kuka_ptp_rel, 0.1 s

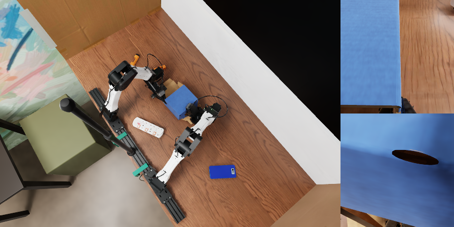R joints 16 144 114 -64 -45 -96, 412 -15 28, -24 66 -71, 94 33 -1, 0. L joints 6 118 61 -38 71 96, 332 128 74, 7 -94 -33, -100 -8 -1, 2. Camera 56 -272 1349, 19 24 -95, 81 -59 1

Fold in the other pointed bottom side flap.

R: PTP_REL {A1 -0.32, A2 -0.54, A3 -0.99, A4 0.13, A5 0.02, A6 -0.47}
L: GRIP(0.0)
